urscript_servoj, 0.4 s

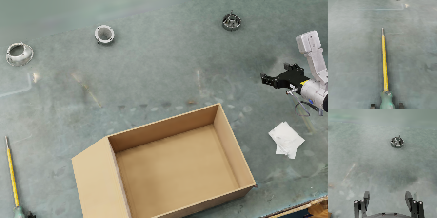R joints 27 54 -8 -101 60 60 -3, 570 -337 169, 79 20 -58, 24 -97 0, 69. L joints 48 35 -33 -131 -60 45 17, 318 422 15, 71 13 -70, 17 -98 0, 46. Camera 123 60 967, 44 -8 -90, -17 -99 0
servoj([0.4669, 0.9440, -0.1325, -1.7541, 1.0543, 1.0542, -0.0450]) # right
rq_move(0) # right
servoj([0.8406, 0.6163, -0.5834, -2.2930, -1.0459, 0.7816, 0.3034]) # left
rq_move(84) # left

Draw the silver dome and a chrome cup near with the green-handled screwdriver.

servoj([0.8373, 0.6157, -0.5965, -2.3025, -1.0606, 0.8014, 0.3100]) # left
rq_move(103) # left
